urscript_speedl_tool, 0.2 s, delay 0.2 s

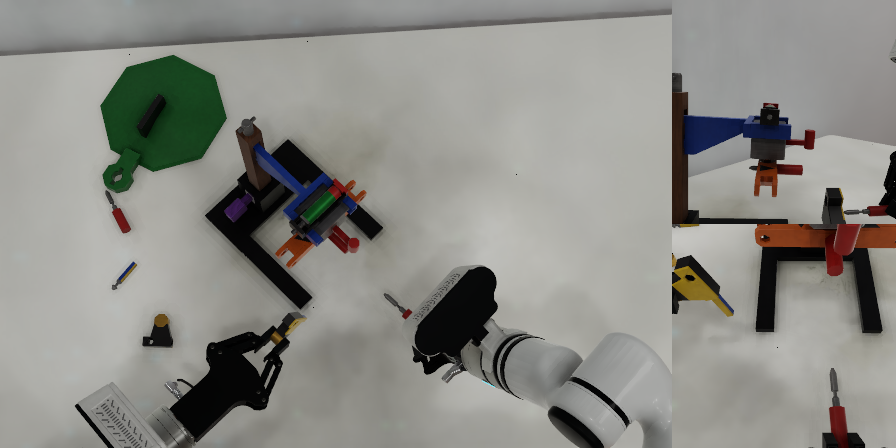R 104 966 167, -33 89 31, 69 0 72, 11. L -68 927 147, 69 22 69, 71 -1 -70, 12. Camera 1038, 0 96 29, 100 0 0

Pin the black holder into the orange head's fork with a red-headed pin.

speedl(in_tool([0.108, -0.064, -0.006, -0.03, 0.06, 0.05]), a=5) # right
rq_move(255) # right
speedl(in_tool([-0.001, -0.085, 0.052, 0.42, -0.02, -0.15]), a=5) # left
rq_move(255) # left
